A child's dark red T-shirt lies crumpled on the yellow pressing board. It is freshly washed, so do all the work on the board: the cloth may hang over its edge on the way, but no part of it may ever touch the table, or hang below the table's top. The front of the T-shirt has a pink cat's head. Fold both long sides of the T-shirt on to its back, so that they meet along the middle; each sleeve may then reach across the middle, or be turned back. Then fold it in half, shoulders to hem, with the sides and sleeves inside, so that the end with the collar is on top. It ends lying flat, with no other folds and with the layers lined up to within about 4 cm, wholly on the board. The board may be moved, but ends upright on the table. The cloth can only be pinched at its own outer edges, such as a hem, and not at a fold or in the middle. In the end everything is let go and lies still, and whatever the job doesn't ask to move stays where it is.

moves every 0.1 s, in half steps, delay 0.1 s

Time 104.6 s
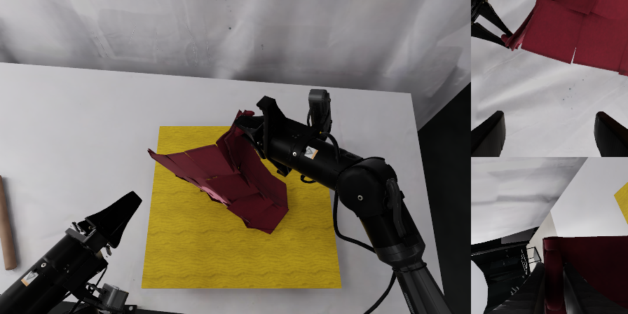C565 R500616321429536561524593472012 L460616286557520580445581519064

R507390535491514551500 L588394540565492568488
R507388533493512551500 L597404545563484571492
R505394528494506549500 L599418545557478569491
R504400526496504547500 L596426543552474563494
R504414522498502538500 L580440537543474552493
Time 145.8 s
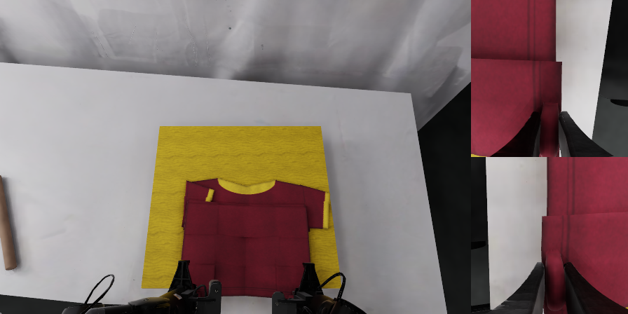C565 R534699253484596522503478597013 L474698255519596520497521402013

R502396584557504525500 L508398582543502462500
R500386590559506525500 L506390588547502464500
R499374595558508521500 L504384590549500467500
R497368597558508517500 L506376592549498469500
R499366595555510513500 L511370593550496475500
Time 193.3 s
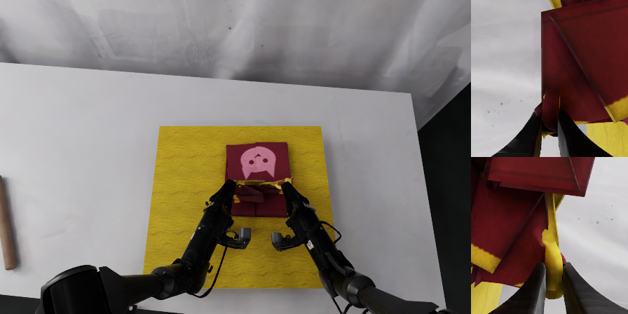C565 R528683314461513591473404503011 L496681315540511591489599492012

R499514494 L495520494497500506500
R500508496 L498512496
R500504498 L500506498
R500504498 L500504498
R500504498
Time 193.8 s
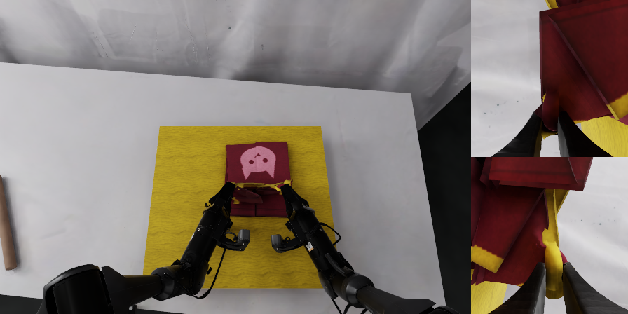C565 R528684314461514591473404503011 L496683314540513591487599491012

hold
hold
hold
hold
hold
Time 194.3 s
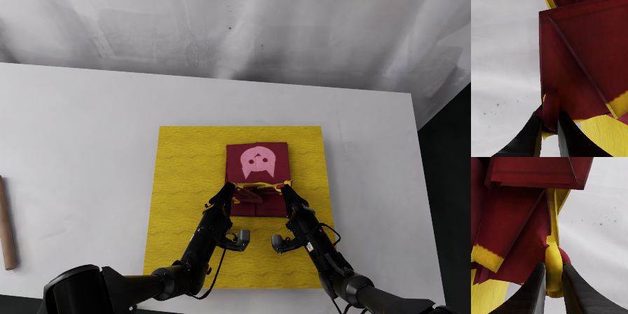C565 R528685314461514591472404503011 L496683314540513591486599491012

R500500500500498500521 L500502500500500500520
R500500500500498500521 L500502500500500500520
R499506490494498497512 L499506490492504501512
R500510482489498495500 L498512482484506501500
R505518467481498492500 L497518466472512501500
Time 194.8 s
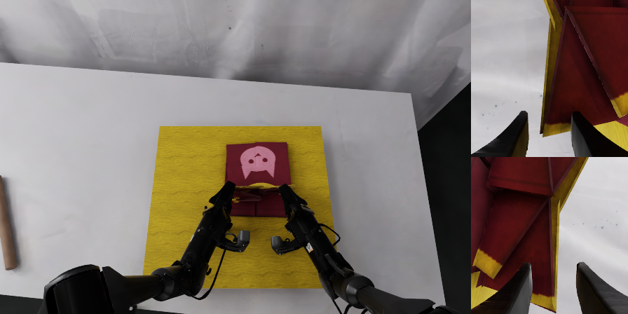C565 R528686313460517590471404505032 L496684313540516590485598489031

R506520455475498490500 L496520454466516501500
R511518443473496490500 L488520441462520500500
R516516434475496488500 L486518431460520500500
R536490434484502496500 L465492431465518493500
R552466435494508499500 L450466434470514485500
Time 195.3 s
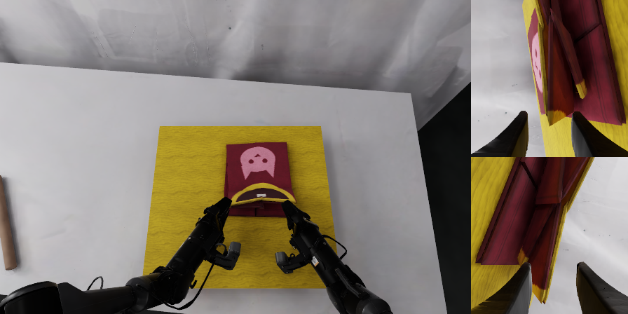C565 R530689302459534585464409519032 L493688303550537579482593468031

R569440445509516505500 L431440446484508475500
R582426454517522508500 L420426457491504471500
R575432469519522510500 L431432470497500472500
R560444478517518508500 L446444479500498476500
R535468489509512505500 L471468489501500486500
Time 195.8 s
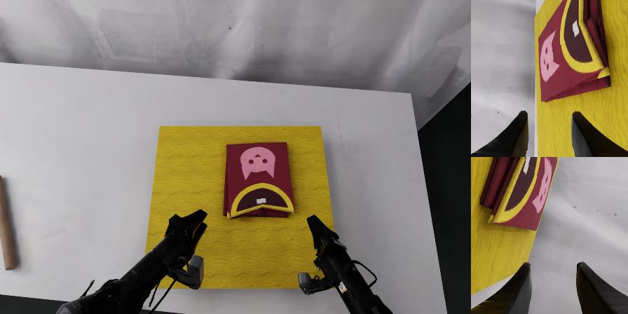C565 R543678292467526591469406516032 L480676293560535572496591459031

R518482494504506504500 L486484495501500494500
R510492499 L494494501
R508494501 L498494500
R504492502 L498494500
R504492502 L500492500
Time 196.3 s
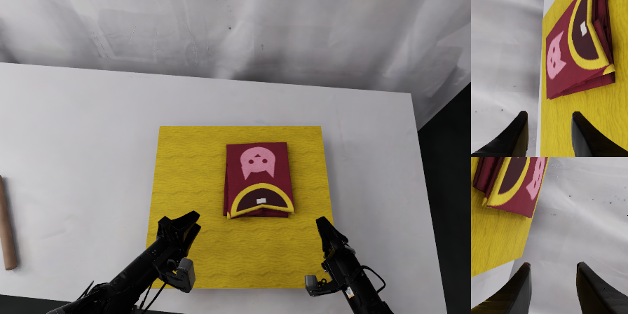C565 R546676290469524592470406515032 L477674292561533573499591460031

R502492500 L500494500
R502494502
R502496502
hold
hold
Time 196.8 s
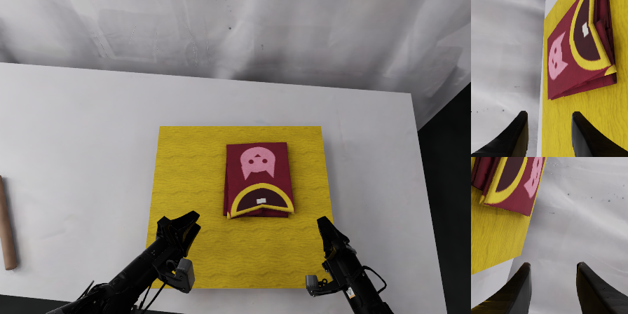C565 R546675290470523592471405514032 L477674291561532573500592460031

hold
hold
hold
hold
hold
hold
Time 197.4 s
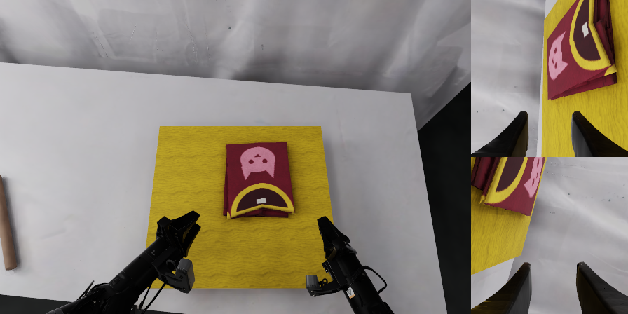C565 R546675291470523592471405515032 L477674291561532573500592460031

hold
hold
hold
hold
hold
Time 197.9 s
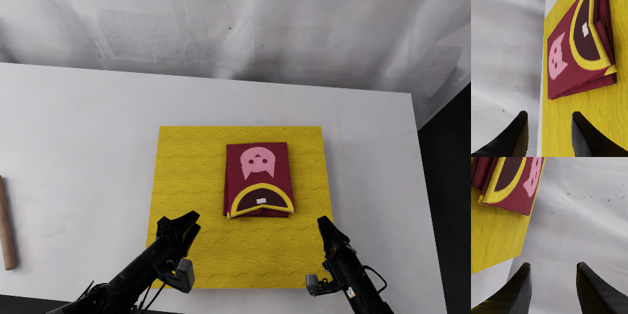C565 R546675291470523592471405514032 L477674291561532573500592460031

hold
hold
hold
hold
hold
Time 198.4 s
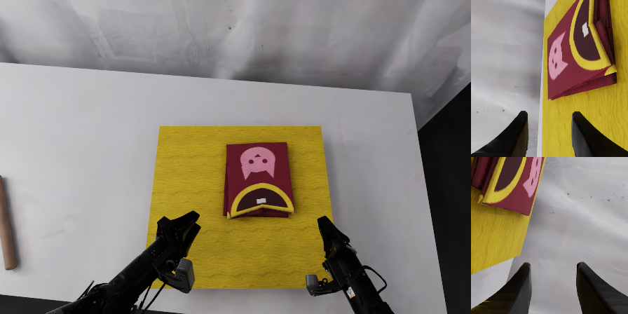C565 R546675291470523592471405514032 L477674291561532573500592460031

done
